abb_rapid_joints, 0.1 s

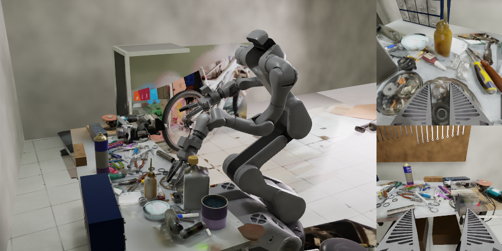R joints -128 4 8 -163 5 -18 6, 335 -265 180, 92 -2 -38, -2 -100 0, 119. L joints 53 -16 4 -116 -16 57 50, 576 247 29, 64 37 -67, 50 -87 0, 43. Camera 1030 1679 855, -33 -88 -34, -94 35 0
T_ROB_R: MoveAbsJ [-127.5,4.1,8.1,-162.8,5.0,-17.6,6.0], vmax, fine, tool0;
T_ROB_R: g_MoveTo 118.5;
T_ROB_L: MoveAbsJ [53.1,-15.7,4.3,-115.9,-16.4,57.2,49.8], vmax, fine, tool0;
T_ROB_L: g_MoveTo 42.5;

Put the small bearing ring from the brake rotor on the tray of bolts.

T_ROB_L: MoveAbsJ [53.3,-15.6,4.3,-115.7,-16.5,56.7,49.5], vmax, fine, tool0;
T_ROB_L: g_MoveTo 41.9;
